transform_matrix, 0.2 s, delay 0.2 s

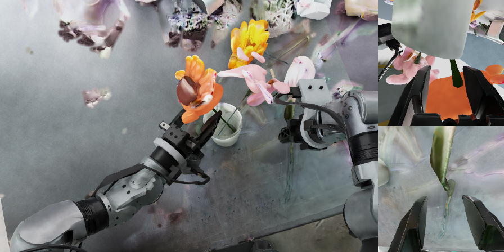R 321 -138 43, 4 24 -97, 5 -97 -24, 41. L 354 23 107, 80 -59 -10, 54 79 -30, 38. Camera 149 5 854, 23 6 -97, 5 -100 -6
right matrix: 0.998 0.047 0.043 0.321 0.035 -0.970 0.240 -0.138 0.053 -0.238 -0.970 0.043; gripper: 0.041
left matrix: -0.253 0.538 0.804 0.354 -0.192 0.787 -0.586 0.023 -0.948 -0.303 -0.095 0.107; gripper: 0.038

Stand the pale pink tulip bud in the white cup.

right matrix: 0.998 0.045 0.040 0.321 0.035 -0.974 0.224 -0.138 0.049 -0.222 -0.974 0.021; gripper: 0.040
left matrix: -0.257 0.538 0.802 0.309 -0.193 0.785 -0.589 0.052 -0.947 -0.307 -0.098 0.110; gripper: 0.040
